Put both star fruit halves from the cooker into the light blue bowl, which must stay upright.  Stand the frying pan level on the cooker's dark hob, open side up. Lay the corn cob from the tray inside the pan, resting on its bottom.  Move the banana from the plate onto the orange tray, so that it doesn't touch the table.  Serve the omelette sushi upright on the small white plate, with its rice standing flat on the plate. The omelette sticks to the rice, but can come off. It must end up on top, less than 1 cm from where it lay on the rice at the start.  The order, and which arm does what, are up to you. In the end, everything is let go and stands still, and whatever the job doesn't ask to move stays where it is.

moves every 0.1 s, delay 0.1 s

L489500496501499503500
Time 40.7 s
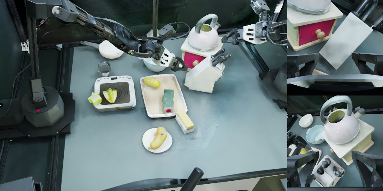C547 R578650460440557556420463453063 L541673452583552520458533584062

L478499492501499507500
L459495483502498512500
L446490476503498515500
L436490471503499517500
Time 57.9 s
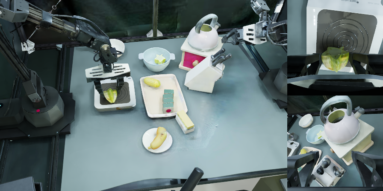C547 R579650460440557556420463453063 L472687426499600501403500478045

L513480514509518497490
L524473526513526493490
L535474541514528493490
L542475551514526493490
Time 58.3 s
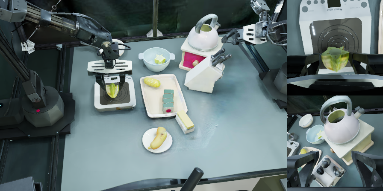C547 R579650460440557556420463453063 L477681432504599512400503506045

L547480559513524493490
L547483561513522493490
L548485561512521493490
L548484562512521494490
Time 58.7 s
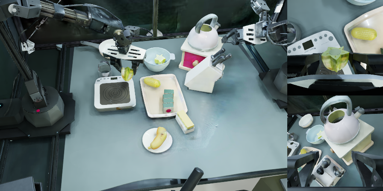C547 R579650460440557556420463453063 L494676453516596523408506540044

L548487562513522494490
L549488562513523493490
L544492555514525492490
L539495549514525491490
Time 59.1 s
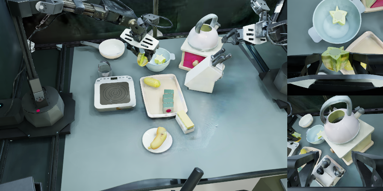C547 R579650460440557556420463453063 L507676470527592528423503564044

L528496535512520492490
L519496524509514493490
L512493514506507495490
L507490509504502496490
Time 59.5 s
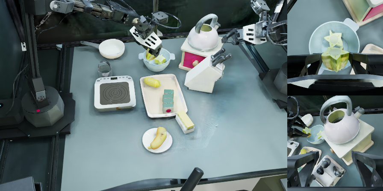C547 R579650460440557556420463453063 L514678478537588530438499579044

L505489507502500496490
L504489506502500497490
L504489507502499497490
L503489506502499497490
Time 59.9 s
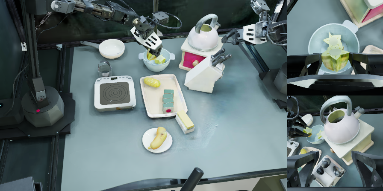C547 R579650460440557556420463453063 L514678478538587530439499579044

L503490505502499497490
L502491504
L502492503
L501493502
